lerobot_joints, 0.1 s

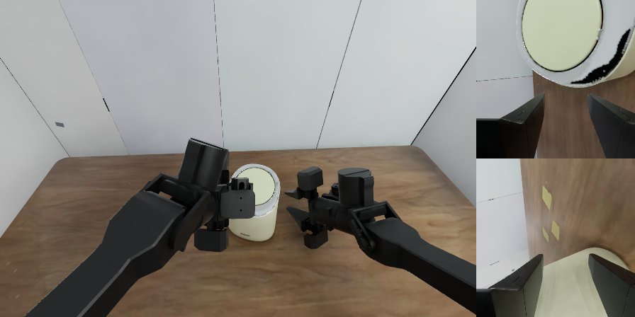R joints 10 86 48 4 -24 89, 401 -111 80, 68 52 -51, -54 -11 -84, 39. L joints -31 83 77 -36 -8 73, 369 59 173, 69 -26 -67, -68 6 -73, 38. Camera 58 43 574, 72 -5 -69, -7 -100 -1
{"right_j1.pos": 9.5, "right_j2.pos": 85.5, "right_j3.pos": 48.3, "right_j4.pos": 3.6, "right_j5.pos": -24.1, "right_j6.pos": 89.0, "right_grip.pos": 46, "left_j1.pos": -30.7, "left_j2.pos": 83.3, "left_j3.pos": 76.9, "left_j4.pos": -36.3, "left_j5.pos": -7.7, "left_j6.pos": 72.6, "left_grip.pos": 44}

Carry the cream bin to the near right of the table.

{"right_j1.pos": 9.5, "right_j2.pos": 85.5, "right_j3.pos": 48.4, "right_j4.pos": 3.6, "right_j5.pos": -24.1, "right_j6.pos": 89.0, "right_grip.pos": 46, "left_j1.pos": -30.7, "left_j2.pos": 78.2, "left_j3.pos": 59.1, "left_j4.pos": -18.7, "left_j5.pos": -13.0, "left_j6.pos": 67.1, "left_grip.pos": 45}
